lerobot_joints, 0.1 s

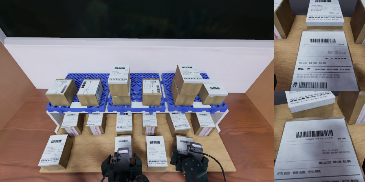R joints 27 59 8 18 33 20, 278 -215 101, 87 -17 -46, -20 -98 -1, 96. L joints -66 78 29 -6 -59 -50, 242 72 132, 90 10 -42, 10 -100 -2, 96. Camera 48 6 713, 71 2 -70, 2 -100 0
{"right_j1.pos": 27.3, "right_j2.pos": 59.1, "right_j3.pos": 8.1, "right_j4.pos": 17.7, "right_j5.pos": 32.7, "right_j6.pos": 19.9, "right_grip.pos": 99, "left_j1.pos": -65.9, "left_j2.pos": 77.6, "left_j3.pos": 29.1, "left_j4.pos": -5.9, "left_j5.pos": -58.6, "left_j6.pos": -50.4, "left_grip.pos": 100}

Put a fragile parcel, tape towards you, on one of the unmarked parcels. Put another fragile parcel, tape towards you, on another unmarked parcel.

{"right_j1.pos": 26.1, "right_j2.pos": 63.0, "right_j3.pos": 8.2, "right_j4.pos": 21.4, "right_j5.pos": 30.1, "right_j6.pos": 17.7, "right_grip.pos": 100, "left_j1.pos": -65.8, "left_j2.pos": 77.3, "left_j3.pos": 29.0, "left_j4.pos": -5.6, "left_j5.pos": -57.3, "left_j6.pos": -49.8, "left_grip.pos": 100}
